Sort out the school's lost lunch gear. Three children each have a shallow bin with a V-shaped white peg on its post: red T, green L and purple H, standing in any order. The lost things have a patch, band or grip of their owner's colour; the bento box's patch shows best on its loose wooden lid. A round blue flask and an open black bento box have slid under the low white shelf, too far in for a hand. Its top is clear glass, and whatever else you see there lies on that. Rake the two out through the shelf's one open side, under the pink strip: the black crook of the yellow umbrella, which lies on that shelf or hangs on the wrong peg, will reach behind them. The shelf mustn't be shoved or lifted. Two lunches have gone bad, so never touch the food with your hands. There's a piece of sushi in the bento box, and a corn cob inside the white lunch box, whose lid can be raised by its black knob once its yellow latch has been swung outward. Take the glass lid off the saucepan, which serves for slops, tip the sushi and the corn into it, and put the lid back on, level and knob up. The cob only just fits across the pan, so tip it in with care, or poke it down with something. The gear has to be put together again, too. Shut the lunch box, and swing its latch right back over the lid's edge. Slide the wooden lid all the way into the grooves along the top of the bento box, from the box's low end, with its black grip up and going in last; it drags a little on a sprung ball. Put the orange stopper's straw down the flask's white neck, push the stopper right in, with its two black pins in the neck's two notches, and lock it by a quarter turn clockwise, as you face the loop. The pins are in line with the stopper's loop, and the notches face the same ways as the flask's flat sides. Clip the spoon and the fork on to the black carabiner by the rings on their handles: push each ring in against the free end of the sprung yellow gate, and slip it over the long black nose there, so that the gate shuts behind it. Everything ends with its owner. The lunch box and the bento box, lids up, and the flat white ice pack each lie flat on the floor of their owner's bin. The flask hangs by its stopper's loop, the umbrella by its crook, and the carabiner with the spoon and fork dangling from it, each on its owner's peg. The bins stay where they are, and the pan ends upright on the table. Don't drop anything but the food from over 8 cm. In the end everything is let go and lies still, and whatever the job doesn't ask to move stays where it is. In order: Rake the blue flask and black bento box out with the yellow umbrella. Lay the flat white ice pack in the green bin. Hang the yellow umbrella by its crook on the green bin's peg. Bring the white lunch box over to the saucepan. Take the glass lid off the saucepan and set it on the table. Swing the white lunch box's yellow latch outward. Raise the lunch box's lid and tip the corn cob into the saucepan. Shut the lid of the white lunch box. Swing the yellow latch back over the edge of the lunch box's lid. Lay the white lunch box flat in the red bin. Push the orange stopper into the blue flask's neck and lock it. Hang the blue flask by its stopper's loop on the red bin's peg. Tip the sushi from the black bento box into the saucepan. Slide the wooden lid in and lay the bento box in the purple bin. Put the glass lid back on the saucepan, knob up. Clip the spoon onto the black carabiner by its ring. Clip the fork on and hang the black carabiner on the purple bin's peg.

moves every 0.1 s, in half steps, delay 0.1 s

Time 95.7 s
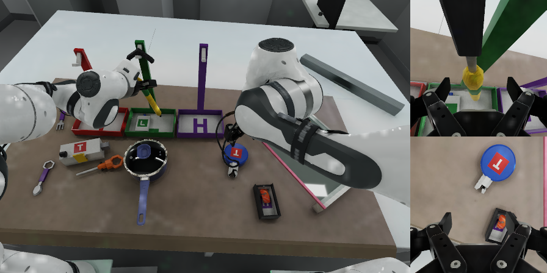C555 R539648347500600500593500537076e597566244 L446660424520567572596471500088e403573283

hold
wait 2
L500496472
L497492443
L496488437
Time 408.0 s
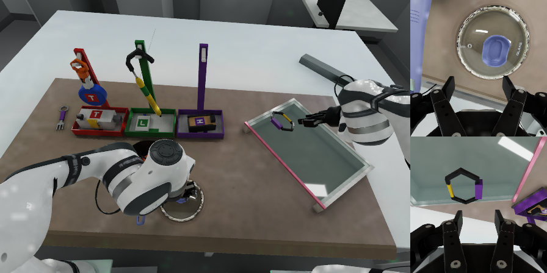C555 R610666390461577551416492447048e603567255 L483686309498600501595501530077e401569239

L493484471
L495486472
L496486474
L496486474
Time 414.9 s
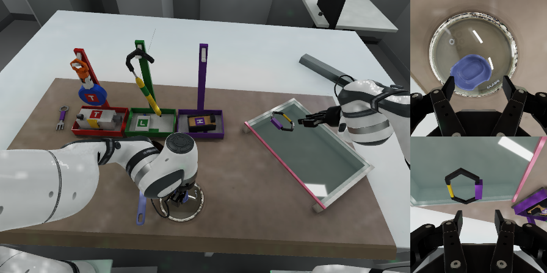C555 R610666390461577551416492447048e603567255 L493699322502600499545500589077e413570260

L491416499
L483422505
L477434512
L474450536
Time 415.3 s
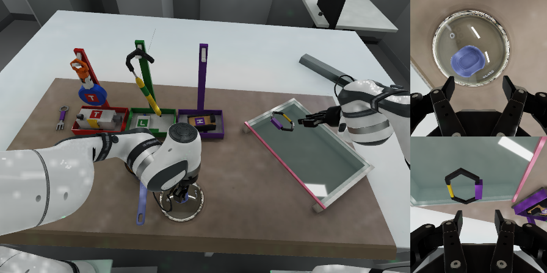C555 R610666390461577551416492447048e603567255 L495690323502600498545501589077e412569257

L473464561
L474476558
L475482566
L479490566500502506500
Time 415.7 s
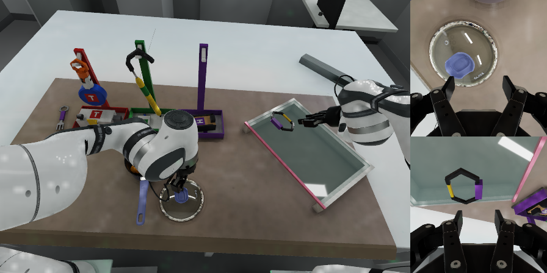C555 R610666390461577551416492447048e603567255 L493685330503600499544499590077e411569257

L483492565500502506500
L486496557500502506500
L487496548500502506500
L488496539500504506500
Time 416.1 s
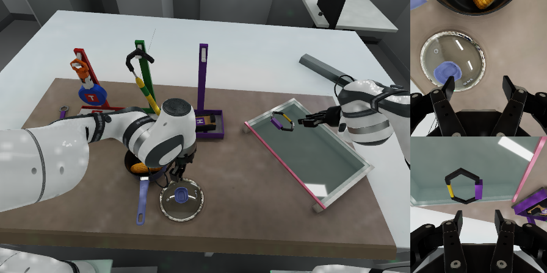C555 R610666390461577551416492447048e603567255 L491684339503600500544499590077e411570262

L487494533500504506500
L486494529501504508500
L485494527501504508500
L486494523501502508500
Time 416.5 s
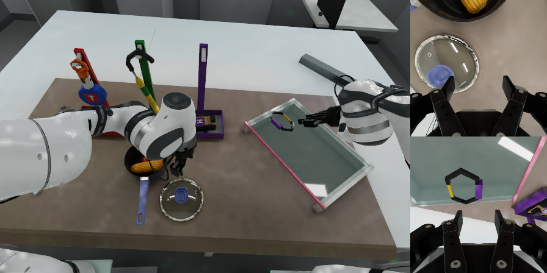C555 R610666390461577551416492447048e603567255 L491683343503600499544499590077e412570266

L486496523500502506500
L486496523500502506500
L485496521501502508500
L485496517501504508500
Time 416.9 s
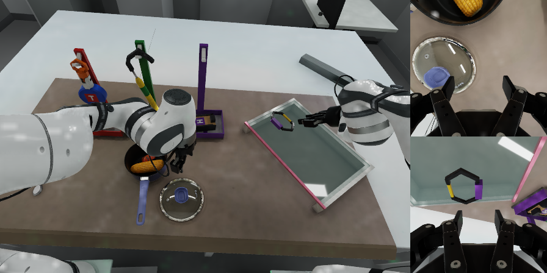C555 R610666390461577551416492447048e603567255 L491683346503600499544499590077e412570268

L487496512503504507500
L486496508502502506500
L485496506502502506500
L485496506502502506500
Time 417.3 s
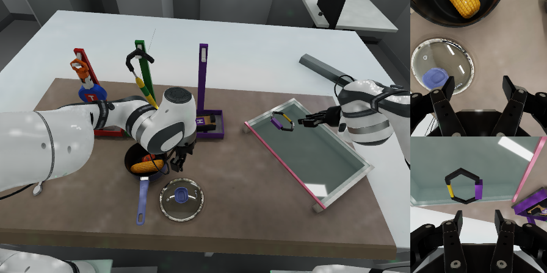C555 R610666390461577551416492447048e603567255 L491683347503600499544500590077e412571269

L487496505502502506500
L486496503502502506500
L492496501
L496496500
hold
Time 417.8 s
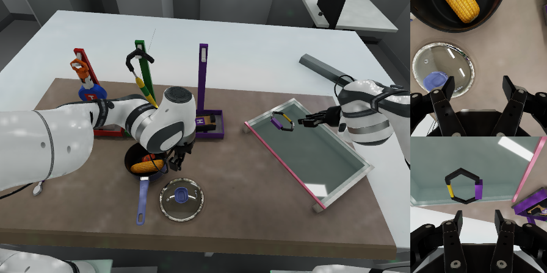C555 R610666390461577551416492447048e603567255 L490683348501600500545500589077e412571269

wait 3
L500504468
L501510439
L499516412
L494514416
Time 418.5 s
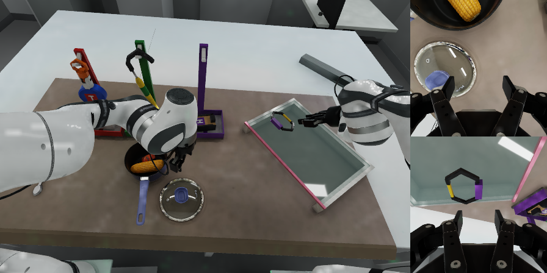C555 R610666390461577551416492447048e603567255 L490684345500600499547501589077e412570268

L491514409
L491514407504494499500
L491516409505494496500
L492520415505494496500
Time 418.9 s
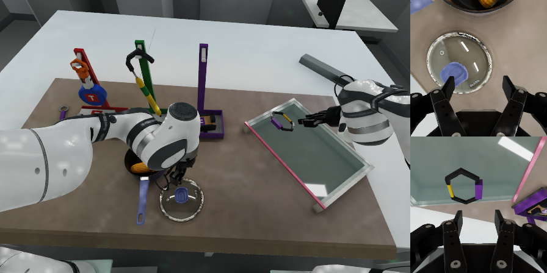C555 R610666390461577551416492447048e603567255 L491686333498600498548503588077e412570261

L491522424505492496500
L488536444505492496500
L490550463505492496500
L491544478502492495500
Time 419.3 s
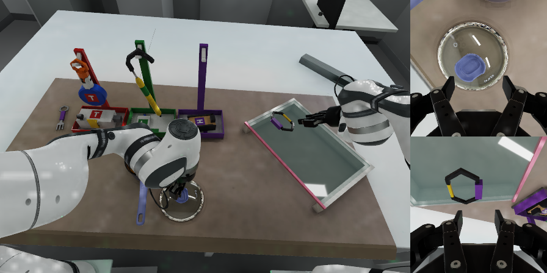C555 R610666390461577551416492447048e603567255 L491689323498600499548502588077e411569255

L492546486502492495500
L496546491500492496500
L501548493500494496500
L501546493500494496500
